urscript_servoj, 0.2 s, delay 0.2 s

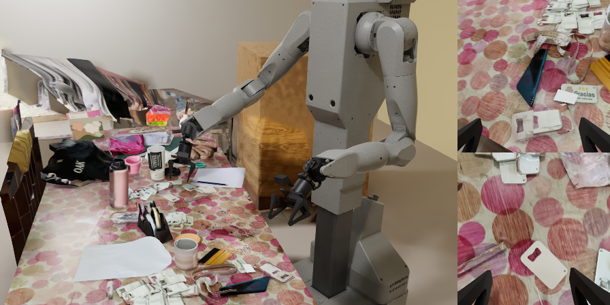R joints -14 -40 27 78 7 -30 43, 618 -326 100, 40 26 -88, 79 -58 19, 69. L joints -5 9 0 -98 -1 39 -1, 606 304 178, 81 12 -58, 1 -98 -19, 89. Torso joints -135. Base. Camera 1517 1301 889, -54 -77 -34, -82 58 0
servoj([-0.2512, -0.6929, 0.4740, 1.3598, 0.1180, -0.5286, 0.7523]) # right
rq_move(58) # right
servoj([-0.0896, 0.1644, 0.0083, -1.7165, -0.0184, 0.6849, -0.0150]) # left
rq_move(2) # left
set_torso([-0.135])
set_base([0.000, 0.000, 0.0000])

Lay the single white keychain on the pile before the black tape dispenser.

servoj([-0.4191, -0.7171, 0.6422, 1.1931, 0.2299, -0.3316, 0.9469]) # right
rq_move(73) # right
set_base([0.000, 0.000, -0.0004])
